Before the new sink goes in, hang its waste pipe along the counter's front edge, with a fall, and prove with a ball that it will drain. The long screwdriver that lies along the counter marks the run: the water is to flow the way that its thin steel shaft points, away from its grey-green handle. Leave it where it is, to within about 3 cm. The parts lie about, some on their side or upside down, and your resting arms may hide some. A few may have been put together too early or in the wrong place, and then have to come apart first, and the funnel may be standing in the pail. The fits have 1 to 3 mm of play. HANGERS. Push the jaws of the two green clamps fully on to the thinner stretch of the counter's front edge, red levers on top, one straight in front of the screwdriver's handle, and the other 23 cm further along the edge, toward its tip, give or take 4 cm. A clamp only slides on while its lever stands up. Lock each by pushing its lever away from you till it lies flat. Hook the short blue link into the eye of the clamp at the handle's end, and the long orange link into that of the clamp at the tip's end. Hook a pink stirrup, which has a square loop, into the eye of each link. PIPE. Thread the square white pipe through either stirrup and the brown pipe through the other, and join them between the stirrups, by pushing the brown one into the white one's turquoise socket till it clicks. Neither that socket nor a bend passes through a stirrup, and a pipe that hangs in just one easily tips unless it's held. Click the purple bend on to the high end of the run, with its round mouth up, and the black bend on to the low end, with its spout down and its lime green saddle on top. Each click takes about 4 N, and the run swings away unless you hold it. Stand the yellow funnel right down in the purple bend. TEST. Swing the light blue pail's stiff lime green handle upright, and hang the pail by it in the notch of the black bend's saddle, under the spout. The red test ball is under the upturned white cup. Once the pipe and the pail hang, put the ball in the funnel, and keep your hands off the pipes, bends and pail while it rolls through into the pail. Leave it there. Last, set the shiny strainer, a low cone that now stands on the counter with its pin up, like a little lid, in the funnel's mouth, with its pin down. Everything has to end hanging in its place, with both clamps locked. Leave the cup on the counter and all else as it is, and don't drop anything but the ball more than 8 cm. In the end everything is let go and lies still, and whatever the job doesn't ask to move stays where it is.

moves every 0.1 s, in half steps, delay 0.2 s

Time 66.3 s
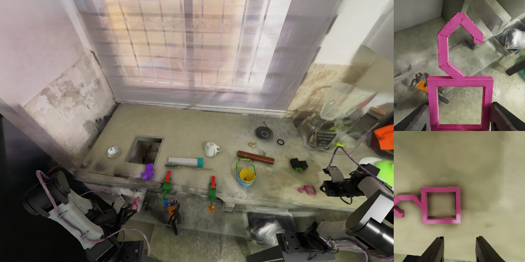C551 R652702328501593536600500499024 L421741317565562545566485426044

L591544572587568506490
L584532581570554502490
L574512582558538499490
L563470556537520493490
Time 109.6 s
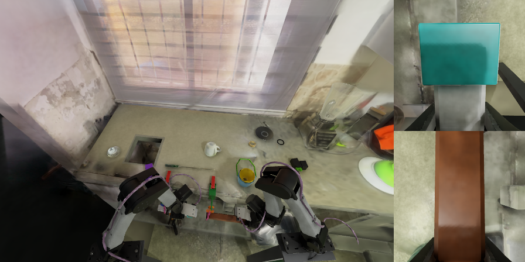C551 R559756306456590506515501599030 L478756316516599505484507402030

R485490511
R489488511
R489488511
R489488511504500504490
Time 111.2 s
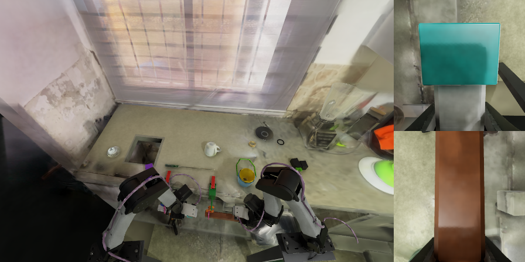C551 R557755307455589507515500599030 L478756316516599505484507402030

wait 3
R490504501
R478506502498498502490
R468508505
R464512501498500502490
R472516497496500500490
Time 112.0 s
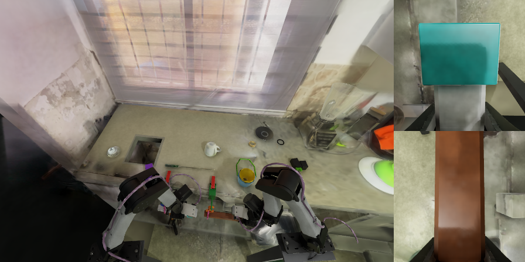C551 R554755309453588508514498599030 L478756316516599505484507402030

R477522492494502499490
R481526494494504499490
R479526494494502499490
R481524494
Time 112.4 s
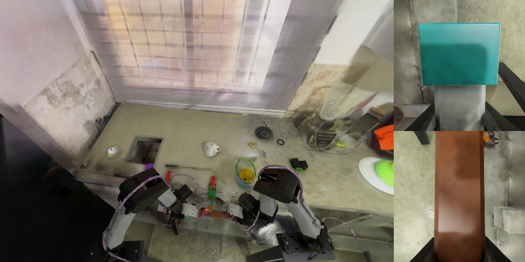C551 R548755310450586509514498599030 L478756316516599505484507402030

R480520496
R488522495
R499524492495504494490
R509528491495504494490
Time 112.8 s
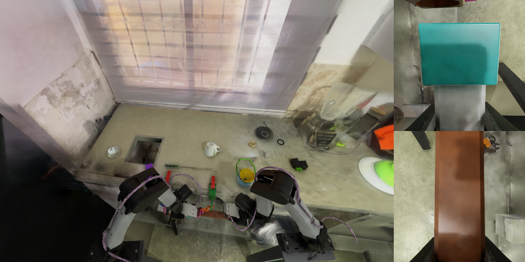C551 R543756310448585508513499599030 L478756316516599505484507402030

R513528491497504494490
R507526489502502502490
R505526486507502505490
R508528479511502509490
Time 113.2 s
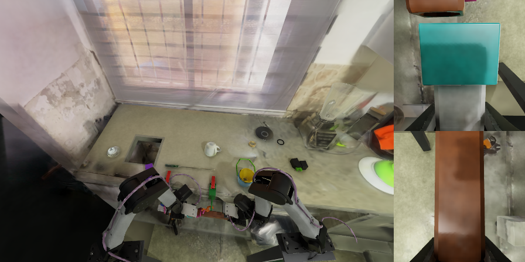C551 R542757310447584509514499599030 L478756316516599505484507402030

R508524479513504511490
R507518487509504507490
R504512498506504503490
R502508504
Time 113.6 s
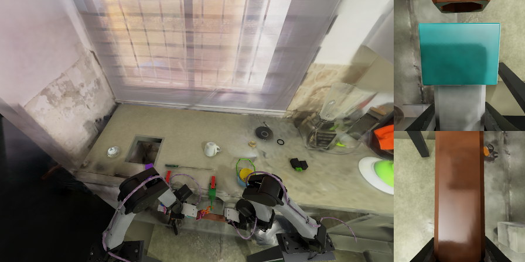C551 R543760306442581512514495599030 L478756316516599505484507402030

R504508502
R506510499
R508512497
R508512497
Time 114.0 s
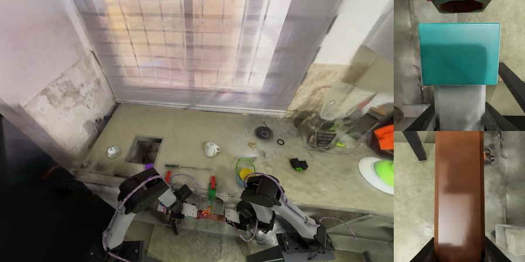C551 R542760307441580514514493599030 L478756316516599505484507402030

R504508498
hold
hold
hold
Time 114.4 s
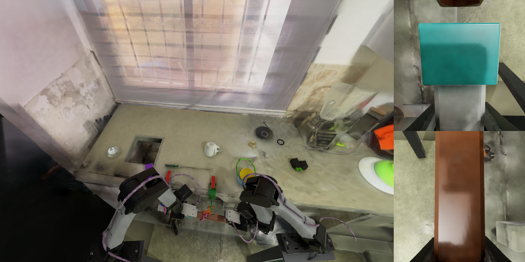C551 R543761307442580514515493599030 L478756316516599505484507402030

hold
hold
hold
hold
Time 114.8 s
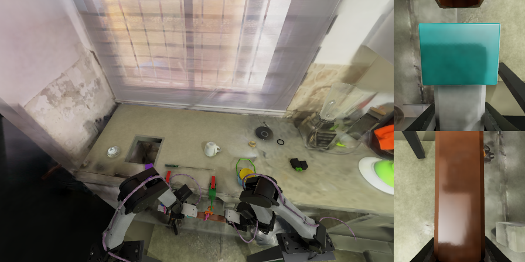C551 R543761307442580514515493599030 L478756316516599505484507402030

hold
R494496499
R489492495498502498490
R490492497
R492492499
R494490505
R495488507
R494488505
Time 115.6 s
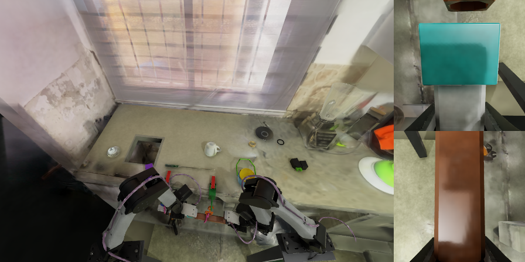C551 R543762305443581514515494599030 L478756316516599505484507402030

R494488505
R494490505
R496494502
hold
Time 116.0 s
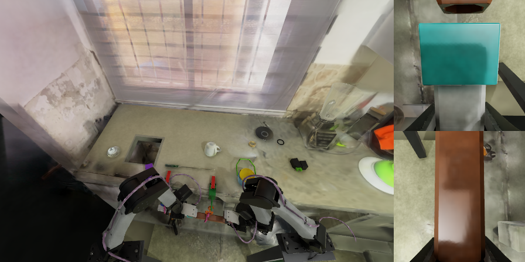C551 R542761306443581514516494599030 L478756316516599505484507402030

hold
hold
hold
hold
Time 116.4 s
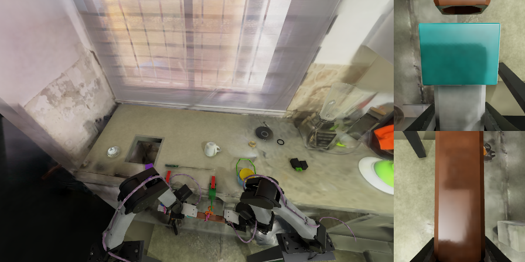C551 R542761306443581514516494599030 L478756316516599505484507402030

L506502499
L512502497
L518504496
L522504496
L524504498
L520508498
L514510499
R496498502 L512510499
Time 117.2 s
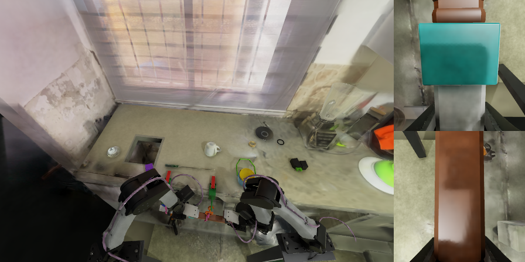C551 R542761306443581514516494599030 L481756315516599504484507402030

R496498502 L512510501
R496498502 L512510501
R496498502 L512510501
R496498502 L512510501
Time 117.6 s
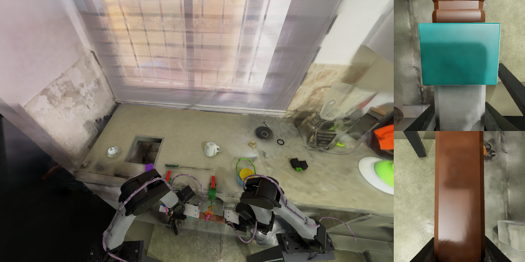C551 R542761306443581514516494599030 L481756315515599504484507401030

R496498502 L512510501
R494496503 L510508501
R492494503 L508504501
R492494505 L506502503
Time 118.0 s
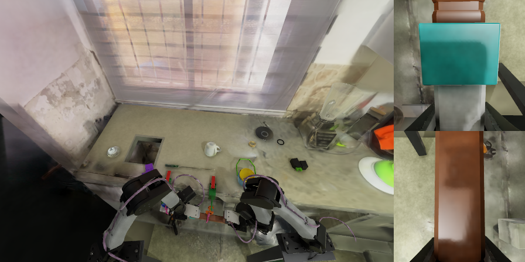C551 R543761306444582514516495599030 L481757314515599504484507401030

R492494505 L506500503
R492494505 L506500503
R492494505 L506498503
R492494503 L506498503
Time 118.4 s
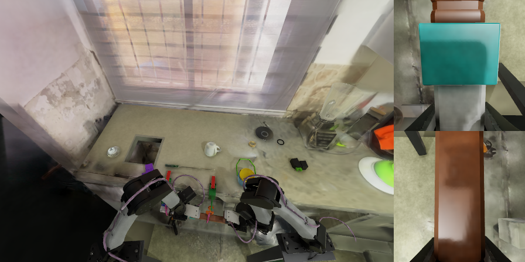C551 R543761306445582514516495599030 L481757314514599504484507401030

R492494503 L506498503
R492494503 L506498503
R492494503 L506498503
R492494503 L506498503
R492494503 L506498503
R492494503 L504498502
R492496503 L504498502
R492496503 L504498502
R492496503 L504498502
R492496503 L504498502
R492496503 L504498502
R492496503 L504502502
R492496503 L502506502
R492496503 L504506502
R492496503 L502504502
R496498500
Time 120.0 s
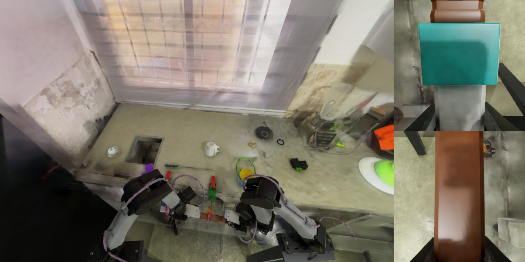C551 R543761306444582514516494598030 L482757315515599505484507401030

R511508489497498494490 L483508491497498506490
R515510487495498492490 L477510488495498509490
R515510487495498492490 L477510488495498509490
R515510487495498492490 L477510488495498509490
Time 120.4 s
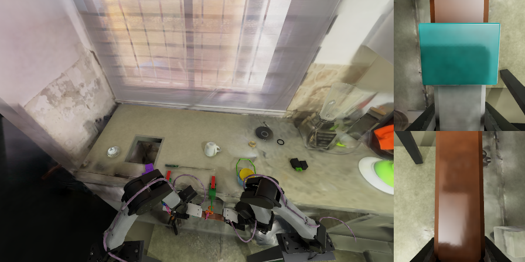C551 R540759308441579517518493598030 L485757316519598507484510402030

R515510487495498492490 L479510488495498509490
R515510487495498492490 L479510488495498509490
R515510487495498492490 L479510488495498509490
R515510489495498492490 L479510490495498509490
R513510489497498492490 L479508492497498508490
R513508491497500494490 L481508494499498506490
R511508493 L483506493499498506490
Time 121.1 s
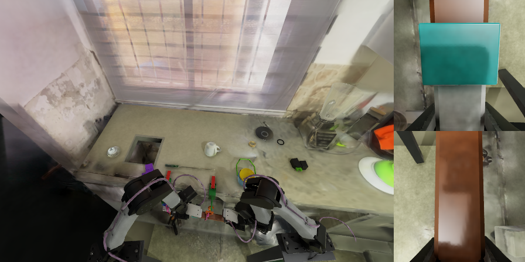C551 R540759307441579516517493598030 L485757315519598505483508402030

R510508497 L486504495
R510506499 L488504497
R510506499 L488504499
R510506499 L490504499
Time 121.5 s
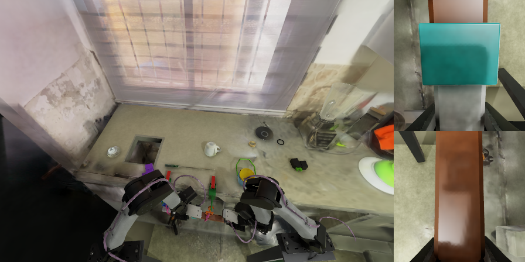C551 R540759307441580515516493598030 L484757315518598505483508402030

R510506499 L492502499
R508506499 L494502501
R506504501
R503504506 L502498504
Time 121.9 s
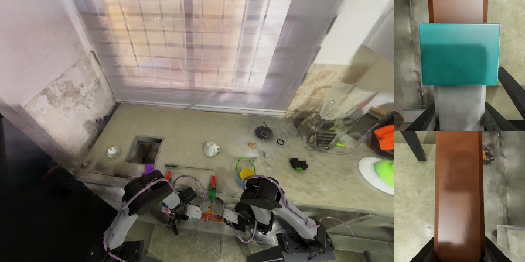C551 R541760306442580514516494599030 L483758314517598505484507402030

R497500508 L509494505
R497500508 L511494505
R497500508 L511494505
R497500506 L503492506
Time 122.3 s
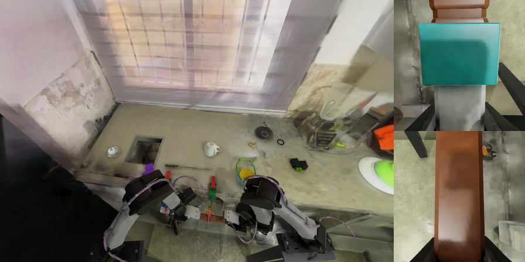C551 R542760305443581513516495599030 L481758314514599505484507402030

R497500506 L494488505
R499500506 L488486505
R498500504 L484482503
L498480504501504494490
L512478505503504494490
R504504502 L521478506503504492490
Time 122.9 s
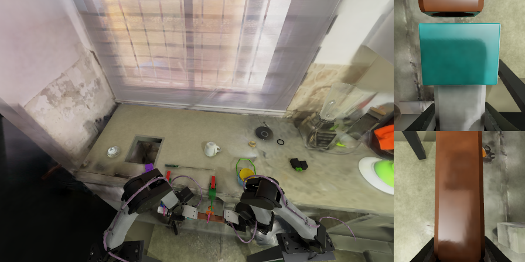C551 R541760306442581514516494599030 L477759314512599504485506401030

R506504501 L521478508503504492490
R506504499 L523478508503502492490
R504504498 L523478508503502492490
R504504498 L523478508503502492490
R504504498 L521482508503502492490
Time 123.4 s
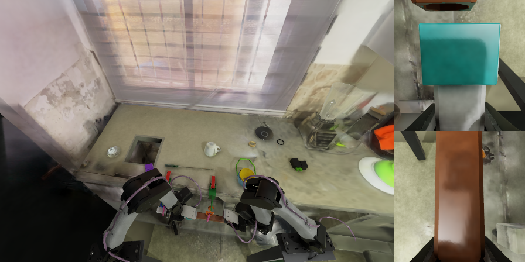C551 R541760306442580515516494598030 L477759314512599504485506401030

R504502500 L516488503501502494490
L508494501
L506496501
L504498502
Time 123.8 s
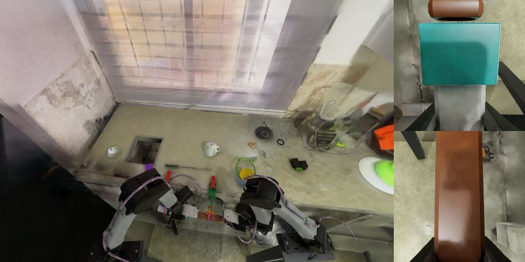C551 R541760306443581515516493598030 L478757315515599505485507401030

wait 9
L502504502
L500510502
L500510502
L498510500
L498512498
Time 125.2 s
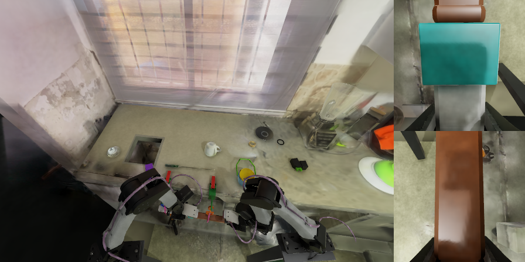C551 R541760306443581515516493598030 L479756315516599505484507401030

L496512496
L496512496
L494512497
L494512497
L493512495
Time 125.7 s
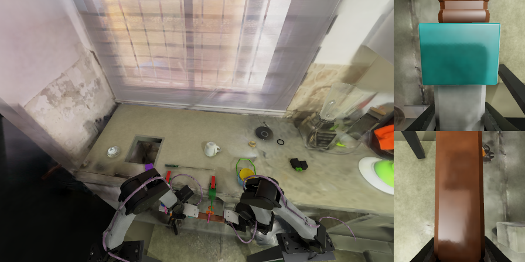C551 R542760306443581515516494598030 L480756316517598506484508402030

L493510495
L496506496
L496504498
L496502498
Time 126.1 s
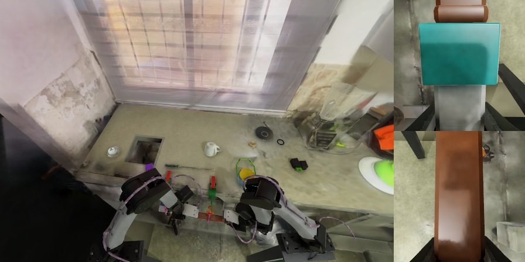C551 R542760306443581515516494598030 L480757315516599505484508402030

L496502498
L498502496
L498502498
L498502498
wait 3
L504504498
L510504495
L516506495
L520506494
L514504495
L508500495
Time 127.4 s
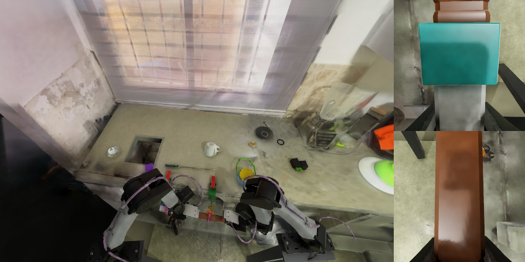C551 R542760306443581515516494598030 L481758315516599505483508402030

L506500495
L504500496
L504500496
L504500496
L504500498
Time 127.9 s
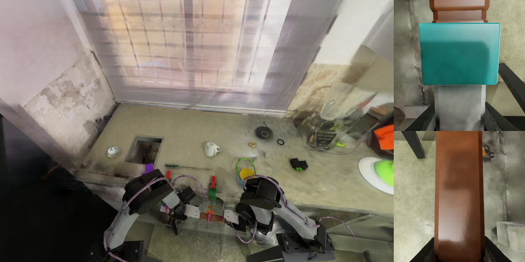C551 R542760306443581515516494598030 L481758315515599505483508402030

L504500498
L504500498
R490510501503500508490 L506500497
R480522502505500514490 L506500497
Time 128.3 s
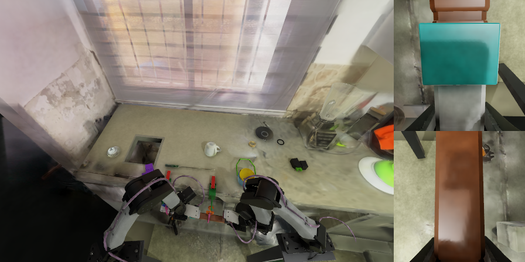C551 R542760306443581515516494598030 L481759315515599505484508402030

R472516505505500514490 L508498499500500496490
R467506507503500512490 L508496501
R464492505503500508490 L506492503499502494490
R451486510503500510490 L504488504499502492490
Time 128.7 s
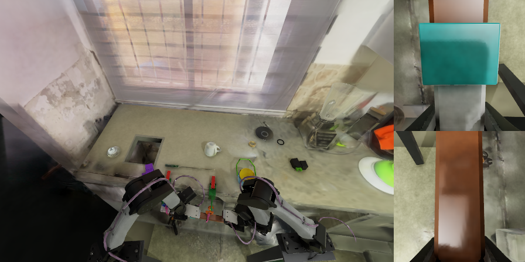C551 R539762307440578516517492598030 L482758315515599506485508402030

R437476516505500514490 L507482507501504490490
R431464518506500518490 L511478509501506488490
R426454521508500521490 L521472510503508484490
R416444526510500525490 L530464515504508480490
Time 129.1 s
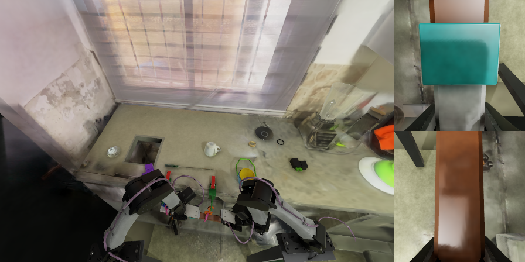C551 R536762307439578516516493598030 L481759315514599506485508401030

R420444527511500527490 L533464515504508478490
R424444527512500527490 L538464519504508478490
R428446527513500529490 L544466518506508477490
R430446526513500529490 L544466518506508479490
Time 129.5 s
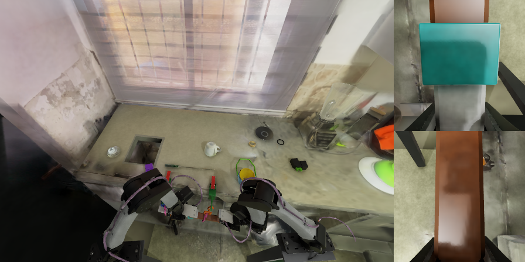C551 R534762307440578515516493599030 L479758315514599504485506401030

R430446526513500529490 L544466518506508479490
R430446526513500529490 L544466518506508479490
R430448526513500529490 L544468516506506479490
R432448524512500527490 L543470514504506480490
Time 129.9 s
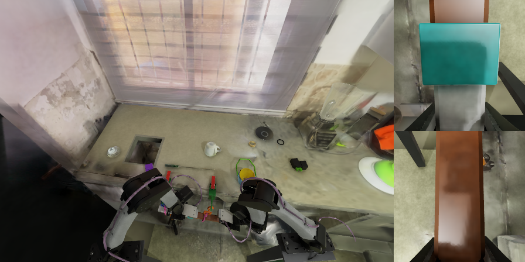C551 R534761308440578515516494598030 L478758315515599504485507401030

R434450524512500527490 L545474514504506480490
R434450524512500527490 L545474514504506480490
R434464524513498537490 L545474514504506480490
R434478524514498545490 L545474514504506480490
R435464534515492535490 L545474514504506480490
